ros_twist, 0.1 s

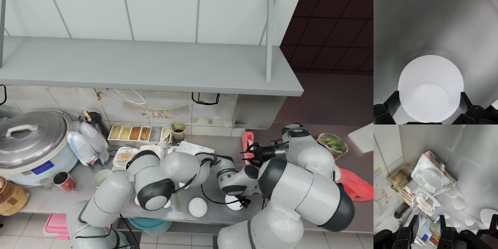R 437 -368 236, 20 80 -57, -80 -20 -57, 35. L 254 -333 53, 0 0 -100, -71 -71 0, 88. Camera -130 -54 1144, 65 1 -76, 4 -100 2

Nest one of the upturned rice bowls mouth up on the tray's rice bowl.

right_twist: {linear: {x: 0.001, y: 0.031, z: -0.012}, angular: {x: 0.16, y: 0.09, z: -0.08}}
right_gripper: {position: 0.035}
left_twist: {linear: {x: 0.016, y: 0.093, z: 0.098}, angular: {x: -0.15, y: 0.11, z: 0.11}}
left_gripper: {position: 0.072}
